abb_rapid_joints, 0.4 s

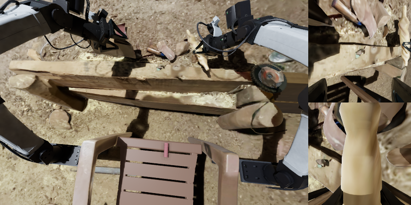R joints 20 134 111 -36 -28 17, 507 -159 91, 27 61 -75, 28 -79 -54, 32. L joints -17 116 99 -38 33 -38, 464 194 175, 31 -66 -68, 5 -71 71, 70. Camera 60 1 564, 34 6 -94, 8 -100 -4
T_ROB_R: MoveAbsJ [20.3,133.6,111.4,-36.0,-28.5,17.0], vmax, fine, tool0;
T_ROB_R: g_MoveTo 32.3;
T_ROB_L: MoveAbsJ [-16.7,115.7,99.3,-37.9,32.8,-38.5], vmax, fine, tool0;
T_ROB_L: g_MoveTo 69.9;

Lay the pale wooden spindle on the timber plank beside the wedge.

T_ROB_R: MoveAbsJ [25.2,127.9,105.0,-24.4,-35.4,30.5], vmax, fine, tool0;
T_ROB_R: g_MoveTo 20.1;
T_ROB_L: MoveAbsJ [-18.0,118.0,101.1,-38.1,39.9,-43.6], vmax, fine, tool0;
T_ROB_L: g_MoveTo 69.8;
